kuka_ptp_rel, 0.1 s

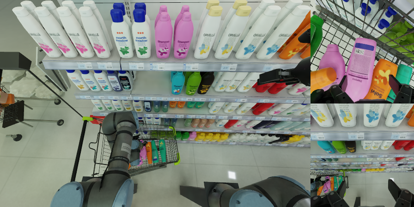R joints -73 -53 -113 -78 81 15, 371 -373 411, 47 -2 -88, 0 -100 2, 88. L joints -85 -204 -92 34 84 -30, 372 176 -607, 16 -9 -98, 55 -82 17, 87. Camera 68 2 755, 52 4 -85, 4 -100 -2

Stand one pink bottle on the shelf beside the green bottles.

L: PTP_REL {A1 0.60, A2 -0.57, A3 0.86, A4 0.00, A5 -0.15, A6 2.16}
